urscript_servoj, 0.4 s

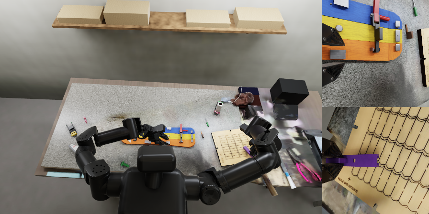R joints 47 -118 -8 -83 -55 49 46, 294 -640 71, -28 -19 -94, 57 -82 0, 10. L joints -60 40 -80 -111 38 43 -29, 373 -54 44, 0 -64 -77, -100 1 0, 32. Camera -151 -37 1344, 53 2 -85, 5 -100 0
servoj([0.8226, -2.0596, -0.1324, -1.4560, -0.9534, 0.8630, 0.7943]) # right
rq_move(230) # right
servoj([-1.0386, 0.6954, -1.3936, -1.9437, 0.6663, 0.7530, -0.4999]) # left
rq_move(175) # left

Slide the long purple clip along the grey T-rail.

rq_move(255) # right
servoj([-1.0282, 0.6775, -1.4011, -1.9258, 0.6575, 0.7459, -0.4907]) # left
rq_move(173) # left
